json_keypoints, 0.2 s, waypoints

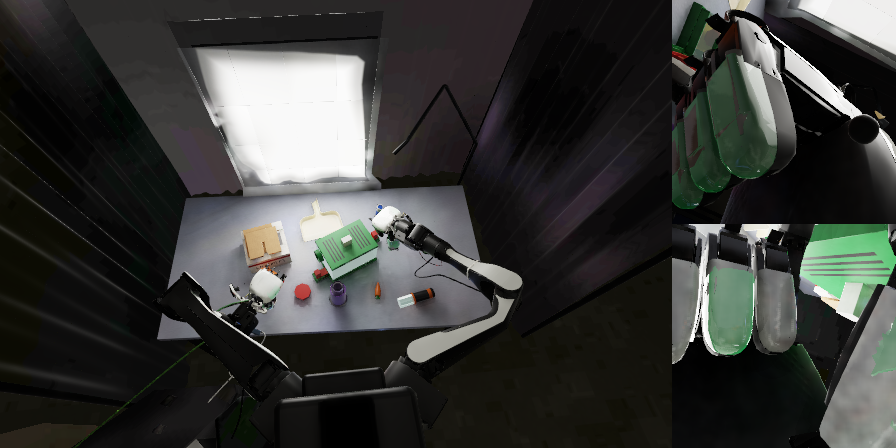R 464 -200 129, -29 47 -84, -91 -40 9, 45, tips 47 106 71, 48 37 75, 23 73 8, 36 71 -7, 49 71 -22. L 325 206 90, 12 -43 -89, 80 -49 34, 38, tips 27 -105 77, 27 -39 80, 18 -73 13, 35 -70 1, 50 -70 -13. Camera -133 8 1280, 51 -2 -86, -9 -100 -2
{"right": {"points": [498.4, -255.6, 229.4, 493.9, -186.7, 126.0, 434.3, -212.8, 131.9], "thumb": [47.2, 106.4, 70.8], "index": [48.0, 36.6, 74.6], "middle": [23.2, 72.7, 8.4], "ring": [36.4, 71.4, -7.2], "little": [49.0, 71.2, -21.7]}, "left": {"points": [311.4, 258.4, 196.8, 349.0, 192.0, 99.7, 302.0, 220.4, 79.6], "thumb": [26.9, -105.3, 76.7], "index": [27.2, -39.2, 79.9], "middle": [17.7, -73.1, 12.5], "ring": [34.7, -70.1, 1.3], "little": [50.5, -70.4, -13.2]}}

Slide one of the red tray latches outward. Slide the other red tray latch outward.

{"right": {"points": [510.5, -253.3, 223.5, 508.6, -178.5, 123.1, 442.6, -206.8, 129.0], "thumb": [47.2, 105.7, 70.7], "index": [48.1, 37.3, 74.5]}, "left": {"points": [312.6, 252.3, 194.4, 355.0, 182.8, 100.2, 299.9, 211.6, 77.4], "index": [27.3, -39.5, 79.8]}}
